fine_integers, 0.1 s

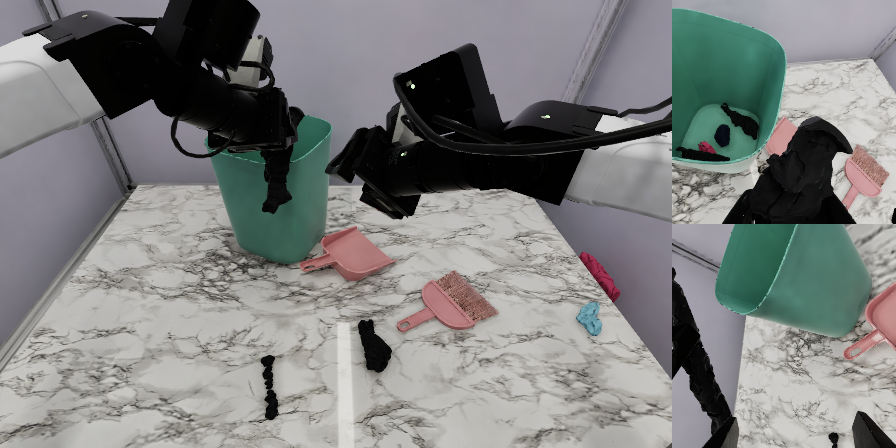R 325 -23 299, 61 59 -53, 8 -71 -70, 65. L 385 80 337, 71 -36 -61, -28 -93 23, 38. Camera -90 -1 568, 77 -1 -64, 0 -100 1
32540,-2292,29939,-22263,2277,-7998,6499,38460,7990,33654,25428,-2276,11705,3789

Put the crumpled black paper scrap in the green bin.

30894,-2404,29279,-22694,2355,-8151,6598,40406,8572,39098,23660,-2400,13372,0
